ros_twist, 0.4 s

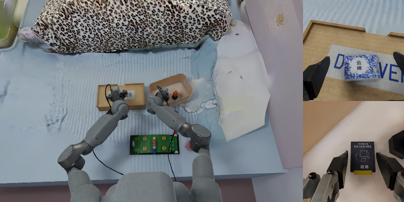R 714 -134 32, 54 -30 -79, -49 -87 -1, 44. L 691 205 145, 67 20 -72, 29 -96 0, 86. Camera 55 -22 1418, 40 -1 -91, -3 -100 -1

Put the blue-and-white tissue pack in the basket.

right_twist: {linear: {x: -0.001, y: -0.002, z: 0.074}, angular: {x: 0.00, y: 0.00, z: 0.00}}
right_gripper: {position: 0.046}
left_twist: {linear: {x: 0.001, y: 0.000, z: -0.031}, angular: {x: 0.02, y: -0.02, z: -0.02}}
left_gripper: {position: 0.086}
